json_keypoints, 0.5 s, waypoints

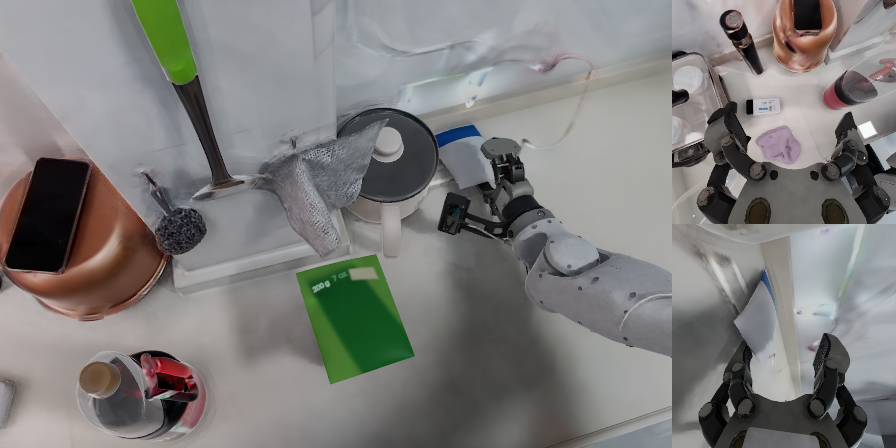R 604 -388 63, 95 0 -30, 30 -13 95, 89. L 355 446 303, 74 -30 -60, -38 -93 -1, 121. Camera 234 -10 866, 38 -11 -92, -28 -96 0
{"right": {"points": [489.4, -387.8, 99.0, 587.6, -380.5, 11.2, 620.2, -394.6, 114.7]}, "left": {"points": [265.9, 482.0, 374.8, 328.5, 381.1, 302.5, 381.9, 511.2, 303.9]}}

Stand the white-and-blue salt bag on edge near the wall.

{"right": {"points": [514.1, -398.4, 135.1, 617.0, -378.8, 55.0, 643.0, -419.3, 153.3]}}
